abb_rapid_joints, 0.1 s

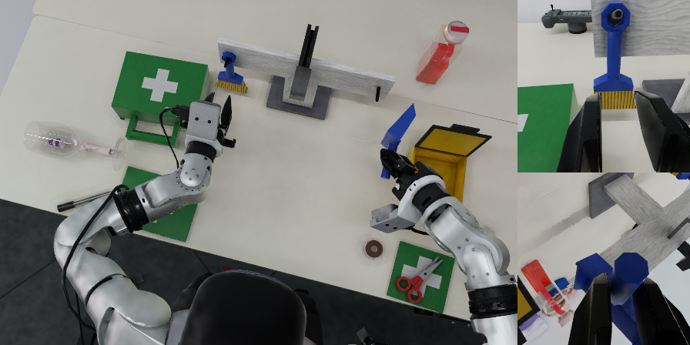R joints -59 -88 46 -8 -37 -31 16, 347 -147 180, 66 51 -56, -5 77 64, 14. L joints -45 57 -49 -14 -71 5 50, 394 148 125, 97 -1 -24, -1 -100 1, 23. Camera 74 -2 940, 25 6 -97, 24 -97 0
T_ROB_R: MoveAbsJ [-59.2,-87.9,45.6,-7.7,-36.9,-31.1,15.8], vmax, fine, tool0;
T_ROB_R: g_MoveTo 13.7;
T_ROB_L: MoveAbsJ [-45.1,57.1,-48.7,-13.8,-71.3,5.3,49.7], vmax, fine, tool0;
T_ROB_L: g_MoveTo 23.2;

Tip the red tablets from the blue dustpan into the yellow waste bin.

T_ROB_R: MoveAbsJ [-64.3,-84.5,47.8,-6.8,-42.2,-39.4,22.2], vmax, fine, tool0;
T_ROB_R: g_MoveTo 0.0;
T_ROB_L: g_MoveTo 23.4;
